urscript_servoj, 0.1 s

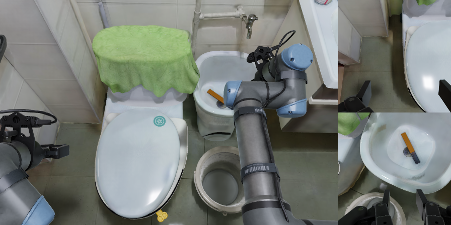R joints -92 -106 -84 -62 98 -27, 676 -344 677, 30 14 -95, 43 -90 1, 38. L joints -44 -53 -111 -84 71 41, 370 298 816, 48 3 -88, 1 -100 -3, 87. Camera 113 -49 1523, 47 1 -88, 2 -100 0
servoj([-1.5996, -1.8571, -1.4642, -1.0897, 1.7174, -0.4642]) # right
rq_move(145) # right
servoj([-0.7747, -0.9276, -1.9299, -1.4688, 1.2469, 0.7124]) # left
rq_move(0) # left

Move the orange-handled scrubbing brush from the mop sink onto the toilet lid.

servoj([-1.6174, -2.0518, -1.2883, -1.1333, 1.7385, -0.5950]) # right
rq_move(143) # right
